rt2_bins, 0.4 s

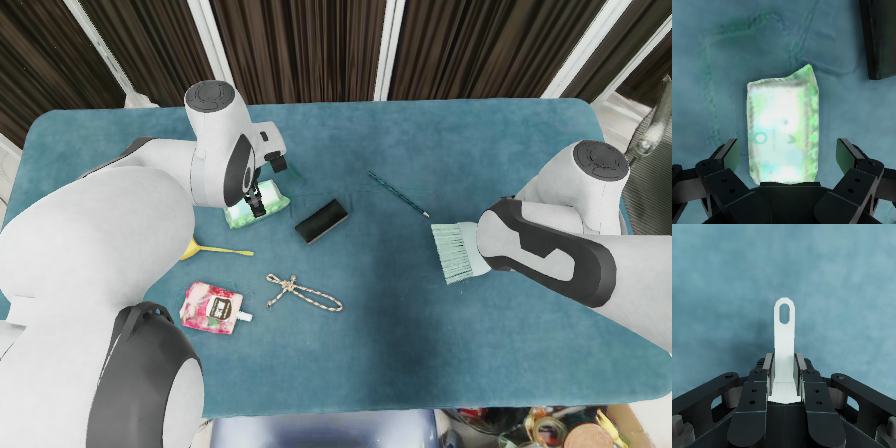R 550 -287 78, 1 1 -100, -98 -19 -1, 18. L 649 227 58, 0 0 -100, -90 -43 0, 85. Camera 267 44 878, 36 0 -93, 2 -100 0

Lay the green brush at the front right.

0 128 128 128 128 128 128 254 128 128 127 128 128 128 0
